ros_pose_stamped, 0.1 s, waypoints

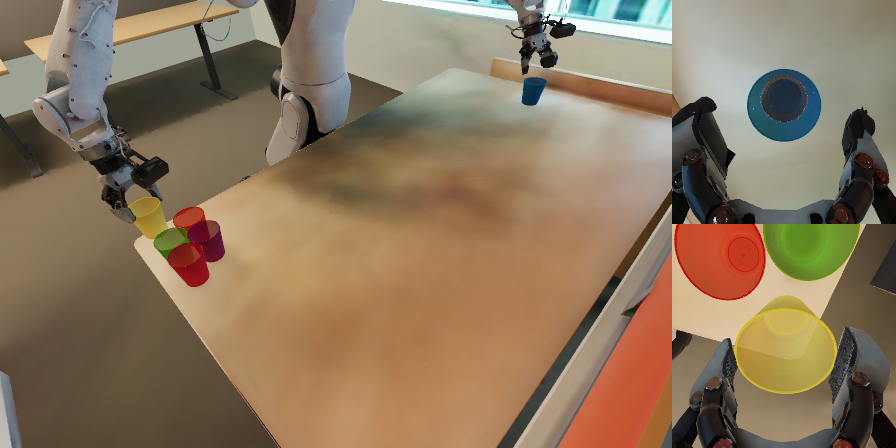R 191 -711 124, 24 9 -97, 35 -94 0, 80. L 484 577 119, 47 -18 -86, -35 -94 1, 95. Camera 985 -779 616, -59 46 -67, 67 74 -8
right_pose: {position: {x: 0.1906, y: -0.7107, z: 0.1239}, orientation: {x: -0.976, y: -0.175, z: -0.129, w: 0.022}}
right_gripper: {position: 0.0801}
left_pose: {position: {x: 0.4837, y: 0.5775, z: 0.1189}, orientation: {x: 0.950, y: -0.169, z: 0.258, w: 0.049}}
left_gripper: {position: 0.0952}

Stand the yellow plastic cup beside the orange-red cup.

right_pose: {position: {x: 0.1969, y: -0.7061, z: 0.0840}, orientation: {x: -0.976, y: -0.176, z: -0.128, w: 0.023}}
right_gripper: {position: 0.0699}
left_pose: {position: {x: 0.4888, y: 0.5757, z: 0.0848}, orientation: {x: 0.951, y: -0.169, z: 0.253, w: 0.047}}
left_gripper: {position: 0.0965}
